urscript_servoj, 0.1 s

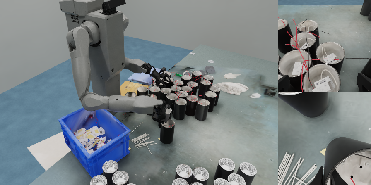R joints -28 -25 40 80 32 -25 80, 581 -78 161, -4 33 -94, 100 6 -2, 9. L joints -32 4 3 -125 4 25 1, 439 248 263, 93 0 -38, 0 -100 0, 89. Camera 1096 -1131 1212, -46 68 -56, 83 56 0
servoj([-0.4910, -0.4341, 0.7026, 1.4008, 0.5623, -0.4447, 1.3984]) # right
rq_move(229) # right
servoj([-0.5548, 0.0620, 0.0539, -2.1838, 0.0730, 0.4447, 0.0143]) # left
rq_move(1) # left

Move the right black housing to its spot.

servoj([-0.5525, -0.4029, 0.6935, 1.2887, 0.5501, -0.3797, 1.3924]) # right
rq_move(255) # right
rq_move(2) # left
